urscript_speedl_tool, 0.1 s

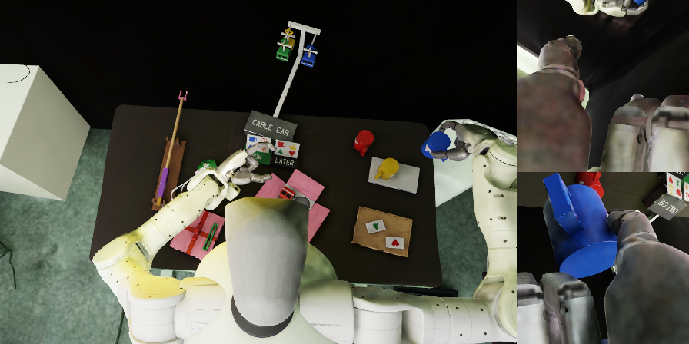R 505 1010 450, -34 93 18, -46 0 -89, 56, tips -38 -64 203, -35 -130 203, -16 -76 100, 4 -80 92, 22 -87 79. L 22 1078 417, 98 -5 -19, 18 -14 97, 74, tips -45 64 199, -44 151 197, -12 79 98, 5 80 91, 25 86 80. Camera 1310, -1 94 34, 100 1 0

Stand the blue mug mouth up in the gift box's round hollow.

speedl(in_tool([-0.033, 0.030, 0.072, -0.15, -0.16, -0.03]), a=5) # right
rq_move(220) # right
set_thumb([0.000, 0.000, 0.000]) # right
set_index([0.000, 0.000, 0.000]) # right
set_middle([0.000, 0.000, 0.000]) # right
set_ring([0.000, 0.000, 0.000]) # right
set_little([0.000, 0.000, 0.000]) # right
speedl(in_tool([0.000, 0.000, 0.000, 0.00, 0.00, 0.00]), a=5) # left
rq_move(51) # left
set_thumb([0.000, 0.000, 0.000]) # left
set_index([0.000, 0.000, 0.000]) # left
set_middle([0.000, 0.000, 0.000]) # left
set_ring([0.000, 0.000, 0.000]) # left
set_little([0.000, 0.000, 0.000]) # left
